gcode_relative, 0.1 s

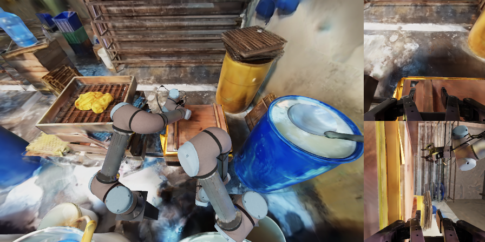R 327 -130 774, 99 -11 9, -9 2 100, 32. L 839 105 795, 51 3 -86, 4 -100 -1, 50. Camera -109 -3 1724, 62 4 -78, 4 -100 -2

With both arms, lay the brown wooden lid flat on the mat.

T1 G91 G1 X-0.1 Y0.3 Z-0.1 A0.0 B0.0 C0.0 S31.3
T2 G91 G1 X-0.1 Y-0.3 Z0.2 A0.0 B0.0 C0.0 S50.2
